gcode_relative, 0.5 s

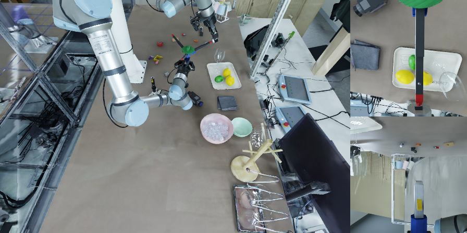R 463 -167 269, 20 98 2, -98 20 0, 20. L 625 -117 386, 40 11 -91, -26 97 0, 29. Camera 439 -1150 1009, -3 58 -82, 100 6 0

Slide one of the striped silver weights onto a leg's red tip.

T1 G91 G1 X0.0 Y0.0 Z0.0 A0.0 B0.0 C0.0 S0.4
T2 G91 G1 X-13.9 Y-3.7 Z-6.2 A0.0 B0.0 C0.0 S0.3
